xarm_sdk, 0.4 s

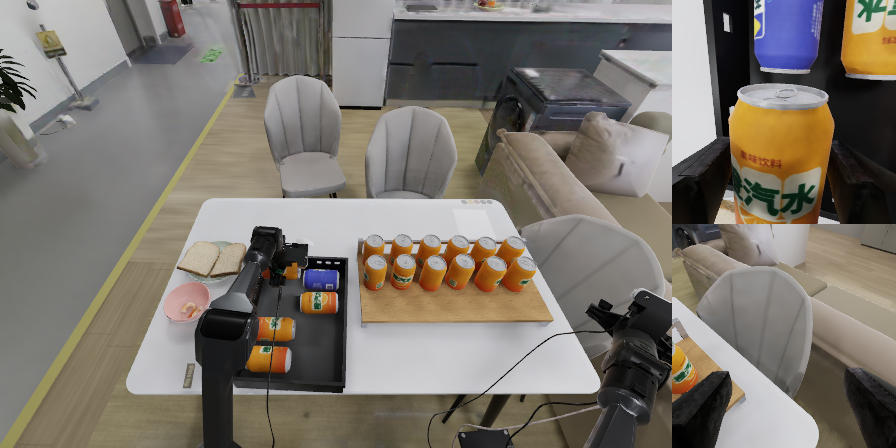R 247 -544 291, 61 -67 -44, -73 -69 4, 83. L 495 235 112, 28 -3 -96, -96 3 -28, 66. Camera -82 75 895, 70 0 -71, 1 -100 1
right.set_servo_cartesian([246.9, -543.5, 290.8, 174.7, -64.1, -41.8])
right.set_gripper_position(845)
left.set_servo_cartesian([495.1, 235.4, 111.8, -163.5, -1.5, -92.0])
left.set_gripper_position(670)

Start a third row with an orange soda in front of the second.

right.set_servo_cartesian([246.9, -543.5, 290.8, 175.0, -64.1, -42.1])
left.set_servo_cartesian([497.9, 233.7, 117.0, -162.2, -1.5, -91.7])
left.set_gripper_position(246)
